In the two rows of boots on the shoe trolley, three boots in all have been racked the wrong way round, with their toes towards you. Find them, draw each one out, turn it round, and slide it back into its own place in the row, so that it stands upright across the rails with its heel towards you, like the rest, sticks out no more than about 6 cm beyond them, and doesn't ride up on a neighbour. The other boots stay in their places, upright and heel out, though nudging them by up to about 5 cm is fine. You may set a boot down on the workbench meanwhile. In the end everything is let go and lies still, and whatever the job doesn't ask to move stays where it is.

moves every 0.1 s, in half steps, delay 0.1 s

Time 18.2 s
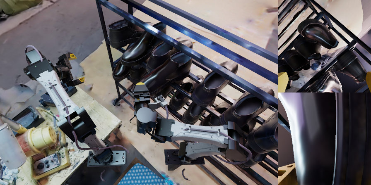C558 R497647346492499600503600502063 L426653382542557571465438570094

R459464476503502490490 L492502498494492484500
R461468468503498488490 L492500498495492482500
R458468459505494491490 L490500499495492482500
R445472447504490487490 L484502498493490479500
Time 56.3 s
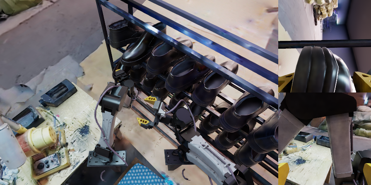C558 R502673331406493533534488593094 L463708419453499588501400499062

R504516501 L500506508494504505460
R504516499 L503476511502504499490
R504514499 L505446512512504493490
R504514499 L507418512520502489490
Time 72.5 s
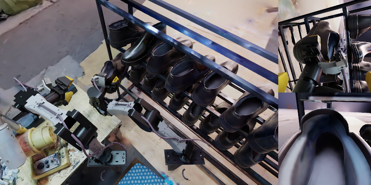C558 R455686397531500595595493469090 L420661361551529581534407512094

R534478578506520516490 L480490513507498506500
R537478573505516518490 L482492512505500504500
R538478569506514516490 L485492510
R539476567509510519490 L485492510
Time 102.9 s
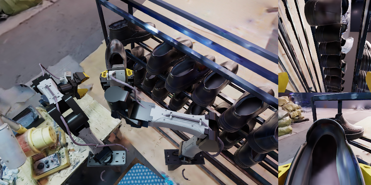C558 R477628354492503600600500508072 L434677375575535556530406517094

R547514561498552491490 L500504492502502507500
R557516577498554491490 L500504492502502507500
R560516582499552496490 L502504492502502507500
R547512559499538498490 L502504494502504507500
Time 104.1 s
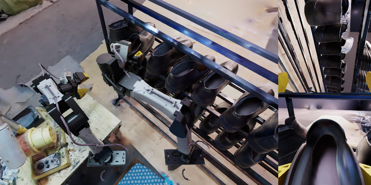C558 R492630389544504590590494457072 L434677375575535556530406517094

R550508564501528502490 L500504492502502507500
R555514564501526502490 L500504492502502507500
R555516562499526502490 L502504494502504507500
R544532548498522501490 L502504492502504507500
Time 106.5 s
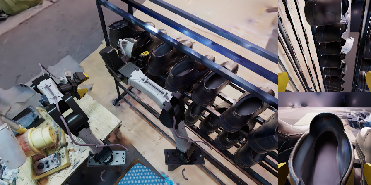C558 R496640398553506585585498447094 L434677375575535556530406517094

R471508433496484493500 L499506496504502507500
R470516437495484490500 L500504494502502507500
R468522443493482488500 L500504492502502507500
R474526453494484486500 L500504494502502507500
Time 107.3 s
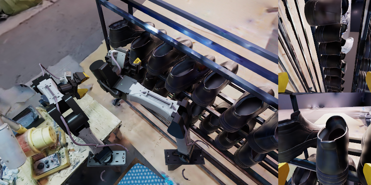C558 R485635381537505593593503463094 L434677375575535556530406517094

R493532481492492485500 L500506494502502507500
R492532483492492485500 L502504494502502507500
R492534483492492485500 L502504494502504507500
R492536485492492483500 L500504492502502507500
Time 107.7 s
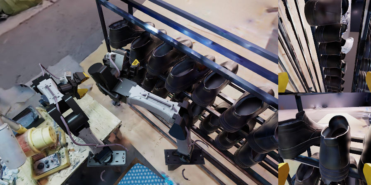C558 R483634378534505594594503466094 L434677375575535556530406517094

R491536487492492485500 L500506494502502507500
R496538491489494480500 L500504494502502507500
R497538495490496483500 L502506492502504507500
R498534499493496488500 L500504492502502507500
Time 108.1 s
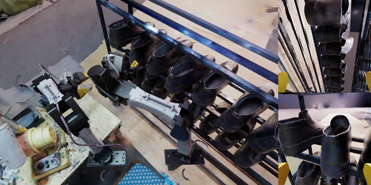C558 R483634376533505594594501467094 L434677375575535556530406517094

R500534500493496488500 L500504494502502507500
R500536500491496487500 L502506494502504507500
R500540500490496485500 L502504494502504507500
R498536499493496488500 L500504494502502507500
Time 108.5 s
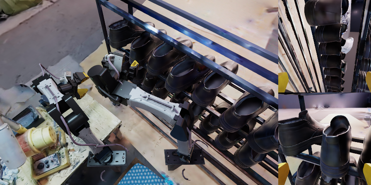C558 R483634376533505594595499467094 L434677375575535556530406517094

R498532499494498492500 L500506494504502507500
R498536499493498488500 L500506494502502507500
R498534499493498490500 L502504492502504507500
R496532501494498492500 L502504492502504507500
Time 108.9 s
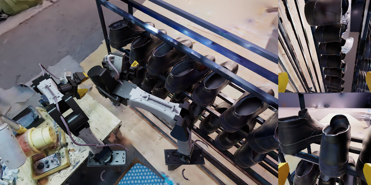C558 R483635376533505594595499467094 L434677375575535556530406517094

R496530501496498493500 L500504494504502507500
R496526501497496495500 L500506494504502507500
R496532501495496490500 L500504494502502507500
R498540499490496483500 L502504492502504507500
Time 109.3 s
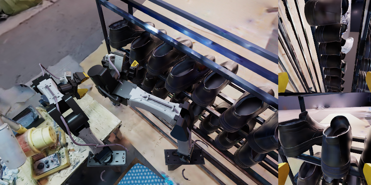C558 R483633376532505594594504467094 L434677375575535556530406517094

R498540499490498483500 L502504494502504507500
R498540499490498483500 L500506494502502507500
R498536499493498488500 L500506494504502507500
R496534501495498490500 L500504494502502507500
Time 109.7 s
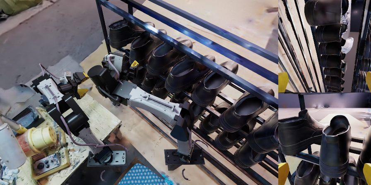C558 R483634376533505594595500467094 L434677375575535556530406517094

R498534501495498490500 L502504492502504507500
R498536499493498490500 L502504492502504507500
R498538499493498488500 L500504494504502507500
R496534501495498490500 L499506496504502507500
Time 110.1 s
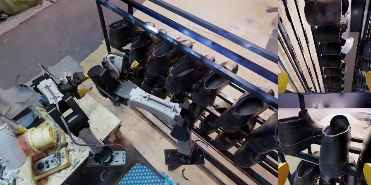C558 R483634376533505594595499467094 L434677375575535556530406517094

R496532501495498490500 L502504494502504507500
R498536501493498488500 L502504492502504507500
R498536499493498488500 L500504494502502507500
R498536499493498488500 L500506494504502507500
R498536501493498488500 L500506494502502507500
R498536499493498488500 L500504494502502507500
R498536501493498488500 L500504492502504507500
R498536499493496488500 L502504494502504507500
R498536501493498488500 L500504494504504507500
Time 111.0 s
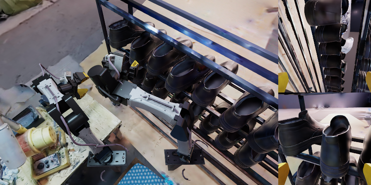C558 R483634376532505594595503467094 L434677375575535556530406517094

R498538499492498485500 L500506494504502507500
R498540499490498485500 L499506496504502507500
R498538499492498485500 L502506494502504507500
R496530501495498494500 L502504494502502507500
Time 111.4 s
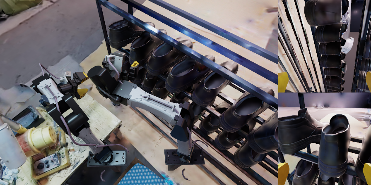C558 R483635376533505594595498467094 L434677375575535556531406517094

done
